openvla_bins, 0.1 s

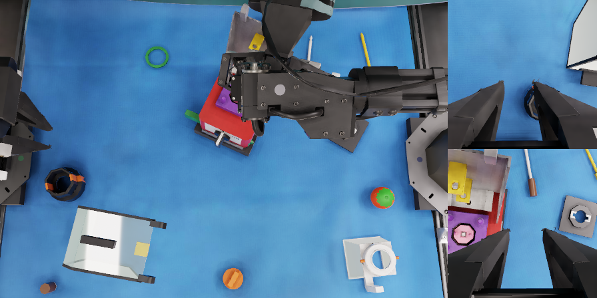R 93 -111 582, 30 -28 91, 94 26 -23, 26. L -265 -18 578, 48 20 85, 0 97 -23, 22. Camera 790, 1 -22 -97

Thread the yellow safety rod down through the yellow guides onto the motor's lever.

139 125 128 118 127 123 102 128 128 128 128 128 128 88
